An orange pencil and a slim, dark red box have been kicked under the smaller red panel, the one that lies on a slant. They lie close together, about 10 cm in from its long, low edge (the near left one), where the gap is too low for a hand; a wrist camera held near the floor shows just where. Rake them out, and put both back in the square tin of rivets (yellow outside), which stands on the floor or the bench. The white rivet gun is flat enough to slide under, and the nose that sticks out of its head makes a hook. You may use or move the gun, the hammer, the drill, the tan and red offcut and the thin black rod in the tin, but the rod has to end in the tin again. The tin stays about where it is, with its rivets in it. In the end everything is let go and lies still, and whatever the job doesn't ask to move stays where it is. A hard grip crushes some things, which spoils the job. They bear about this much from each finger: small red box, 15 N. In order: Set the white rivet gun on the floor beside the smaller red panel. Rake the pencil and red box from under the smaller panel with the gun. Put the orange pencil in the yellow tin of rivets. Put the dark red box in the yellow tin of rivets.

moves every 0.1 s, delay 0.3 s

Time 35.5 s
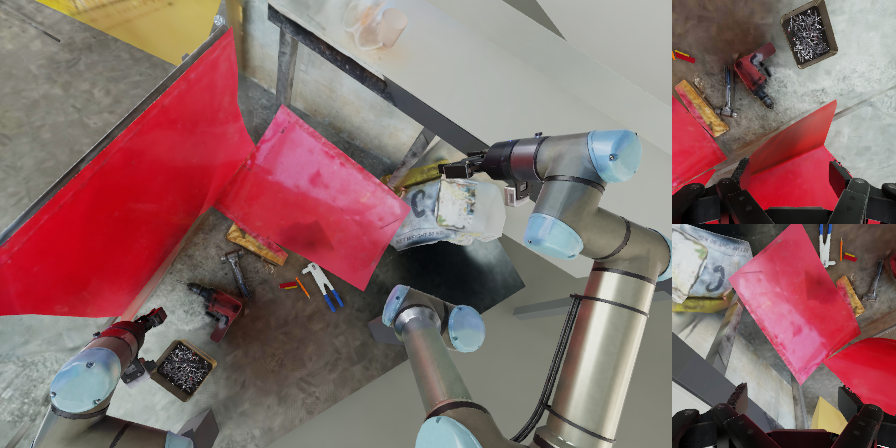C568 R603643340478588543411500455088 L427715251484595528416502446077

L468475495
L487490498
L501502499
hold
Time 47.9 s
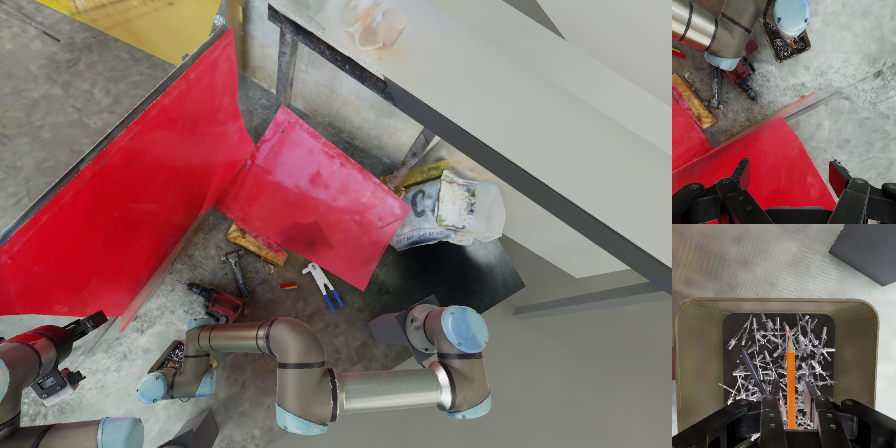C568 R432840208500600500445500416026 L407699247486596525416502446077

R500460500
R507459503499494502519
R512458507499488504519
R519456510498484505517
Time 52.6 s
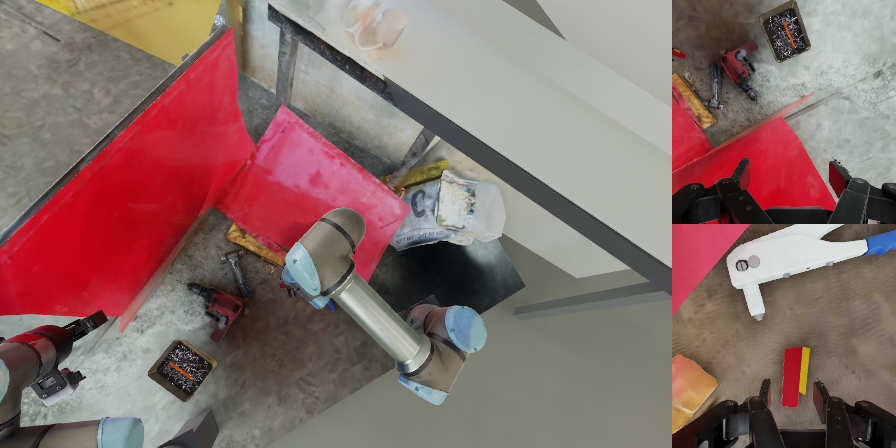C568 R525846293500600499526499404045 L407699247486596525416502446077

R499513500500504500500
R499511500500503500500
R499510500
R500510500
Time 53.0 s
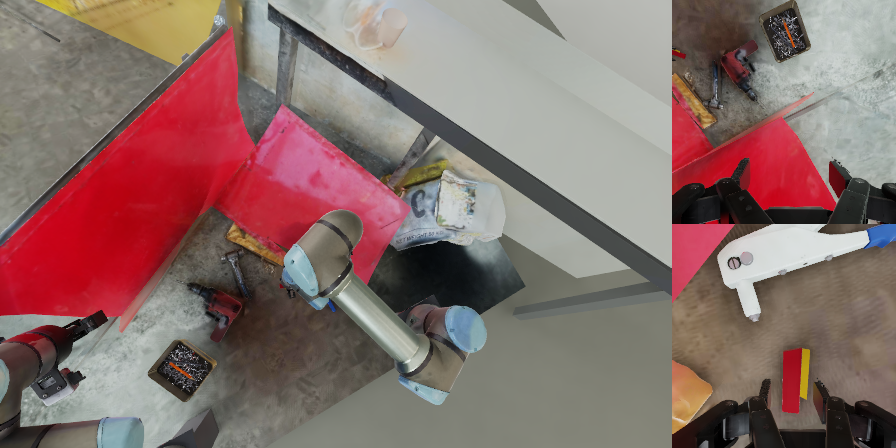C568 R525849293500600500523500403045 L407699247486596525416502446077

R500511500
R500507500
R500504501
R500503501
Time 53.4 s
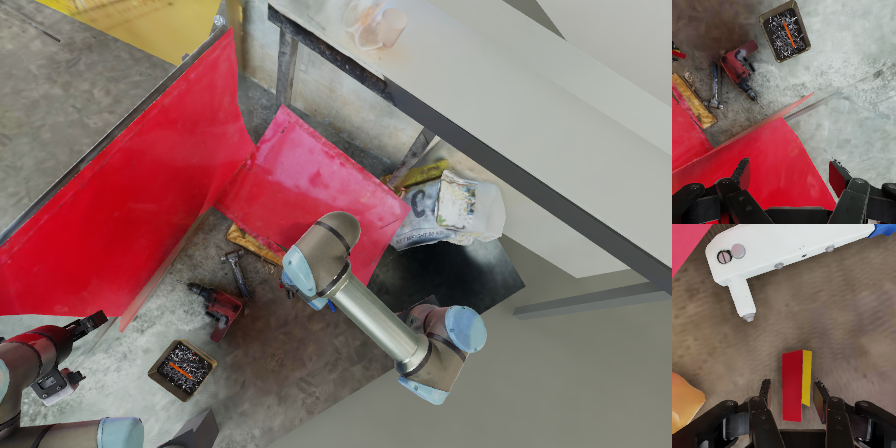C568 R525853293500600500521500402045 L407699247486596525416502446077

R500502501500500500476
R500500501500500500476
R500500500500500500478
R500499500500500500493
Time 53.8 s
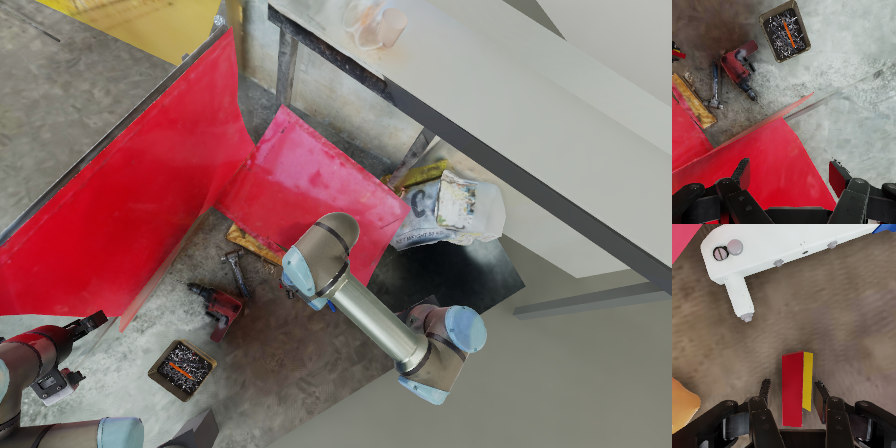C568 R525855293500600500521500402045 L407699247486596525416502446077

hold
hold
R499490501
R499482501
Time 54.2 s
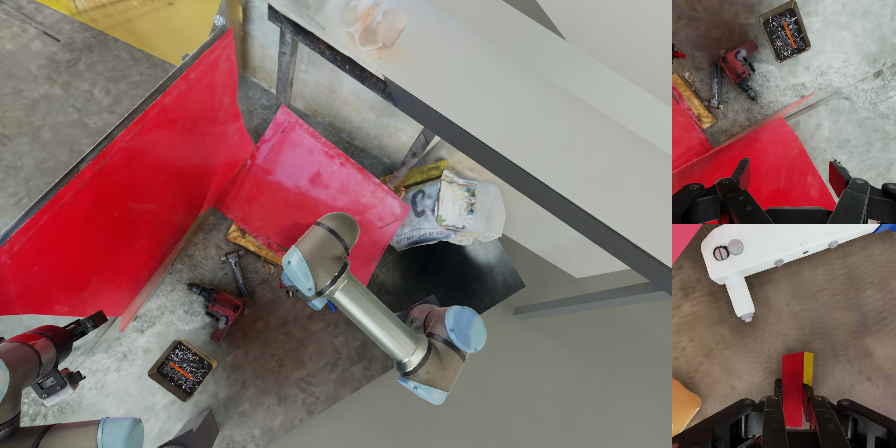C568 R525855293500600500521500402021 L407699247486596525416502446077

R495465498501507499500
R492454495501514498500
R490444491502519498500
R492444490502519498500
R495445487503518498500
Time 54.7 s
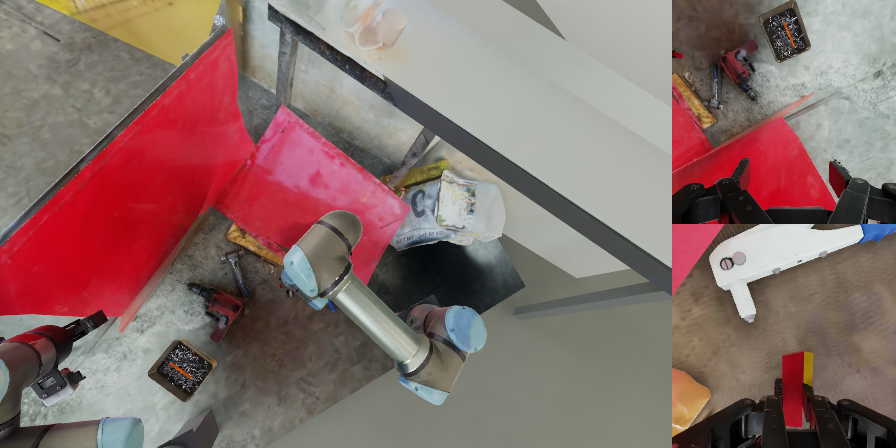C568 R525850293501600500519500402021 L407699247486596525416502446077

R498446486503518498500
R500465490502511499500
R499485496501505499500
hold
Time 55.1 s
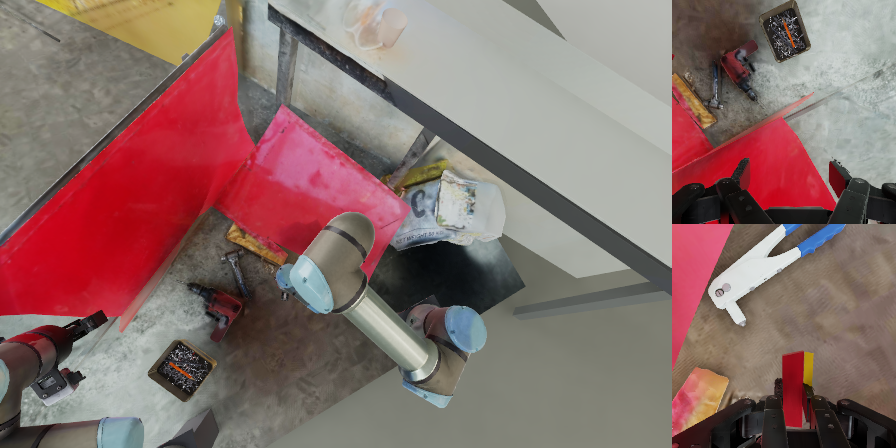C568 R522827288504600502493503400021 L407699247486596525416502446077

hold
hold
hold
R496500500
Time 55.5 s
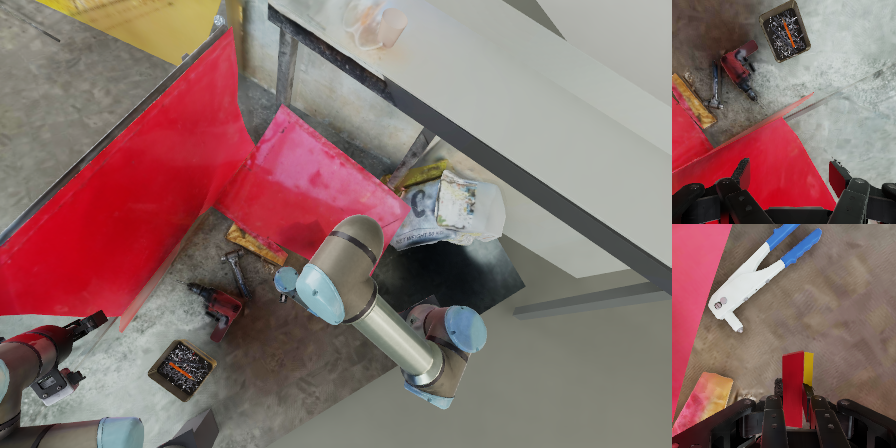C568 R522821287505600503486504401021 L407699247486596525416502446077

R483502497500502501500
R465504491500505501500
R446506482500507502500
R431505473500509502500
R420503462500510502500
R412498451500512502500
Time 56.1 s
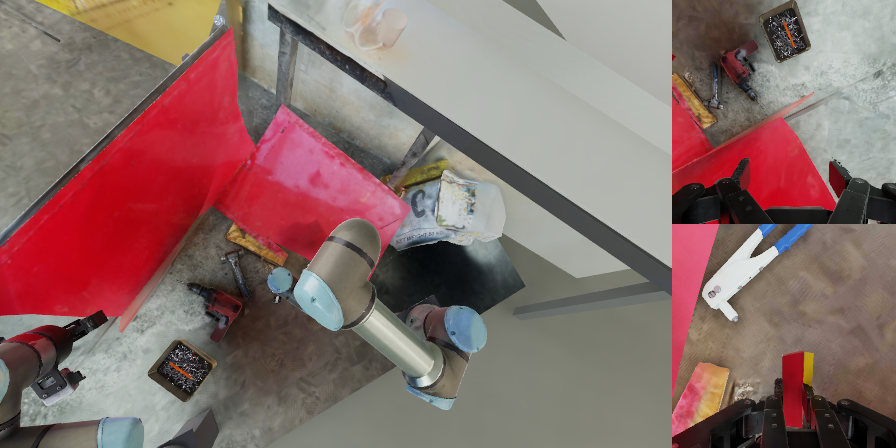C568 R514821285504600503482504402021 L407699247486596525416502446077

R410493438499512502500
R412487427499512502500
R418482417499512501500
R427478412499512501500
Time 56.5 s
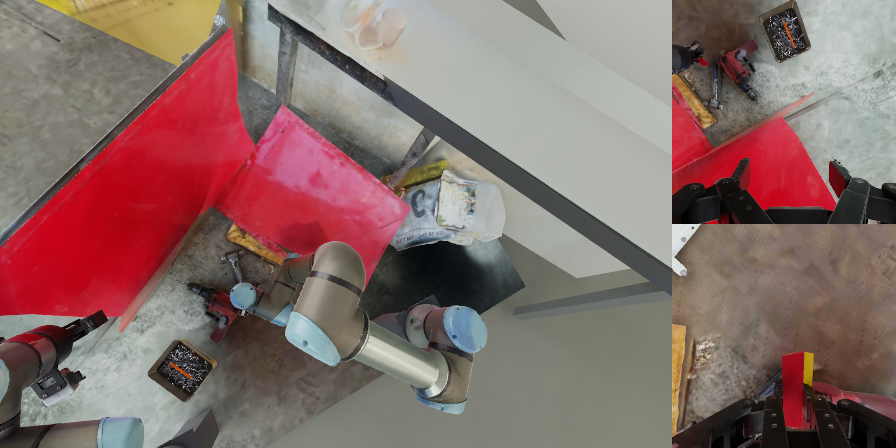C568 R484822270502600503469504405021 L407699247486596525416502446077

R438476411498512501500
R450476415498510501500
R462477425499508500500
R475482441499506500500
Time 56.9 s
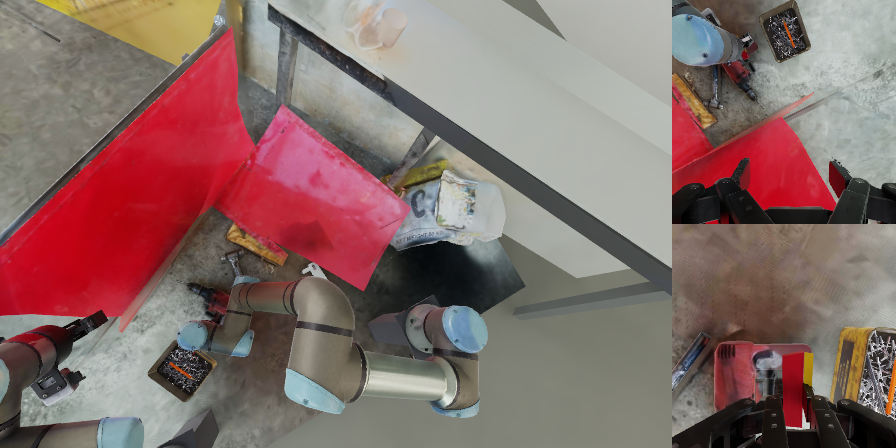C568 R455815240501600502455502411021 L407699247486596525416502446077

R487488463500504500500
R495496483
R499500496
hold
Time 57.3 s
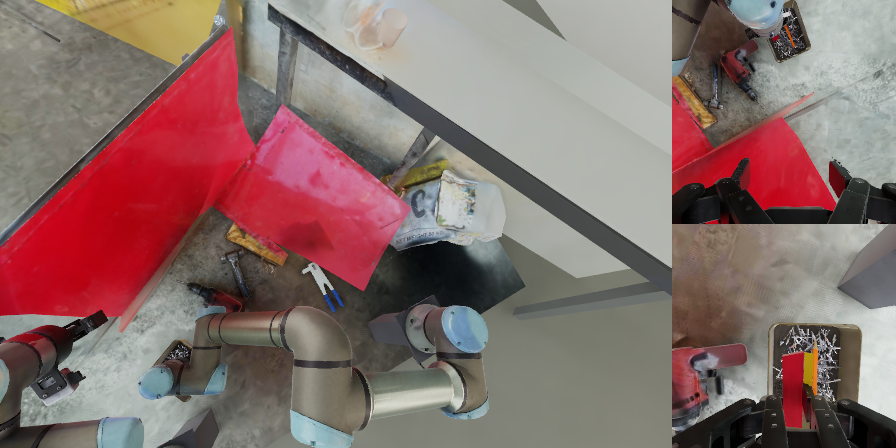C568 R442807215500600500446500416021 L407699247486596525416502446077

hold
hold
R498510501
R490534502
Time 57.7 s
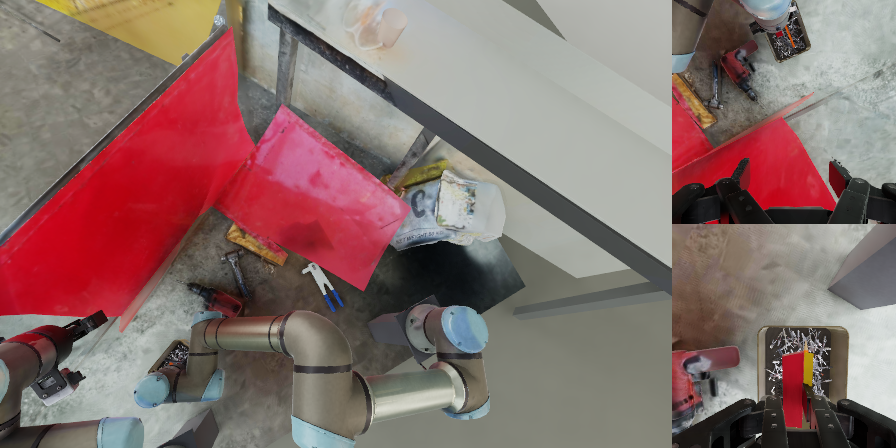C568 R441806212500600500445500416021 L407699247486596525416502446077

R483564504
R482583505
R488583505
R495560503
R498529502
